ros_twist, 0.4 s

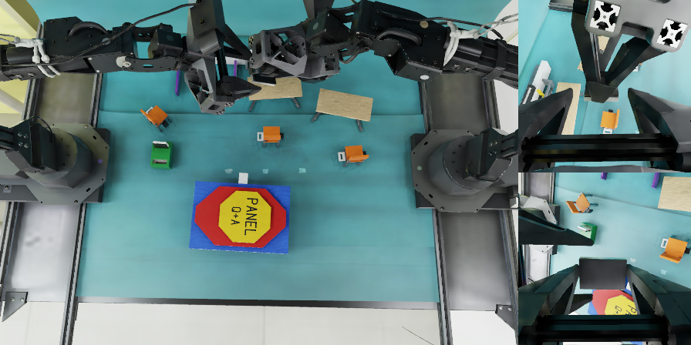R 100 -6 319, 15 57 -80, 17 -82 -55, 46. L 94 16 324, 15 -82 -55, -98 -19 2, 54. Camera -205 1 869, 22 0 -97, 2 -100 0

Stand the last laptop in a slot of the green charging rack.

right_twist: {linear: {x: 0.000, y: 0.000, z: 0.000}, angular: {x: 0.00, y: 0.00, z: 0.00}}
right_gripper: {position: 0.034}
left_twist: {linear: {x: -0.001, y: -0.001, z: 0.000}, angular: {x: 0.00, y: 0.00, z: 0.00}}
left_gripper: {position: 0.051}
